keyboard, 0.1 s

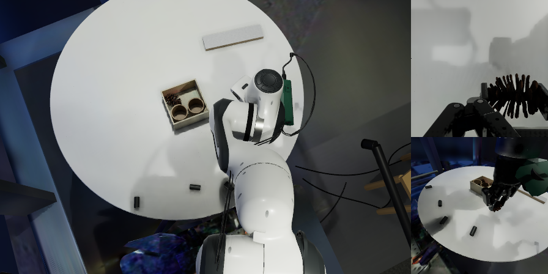R 153 1134 356, -1 100 2, -1 2 -100, 54. Camera 1212, 0 97 25, 100 0 0

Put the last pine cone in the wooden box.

> a12 r2 w5 i1 e4 l1 x40
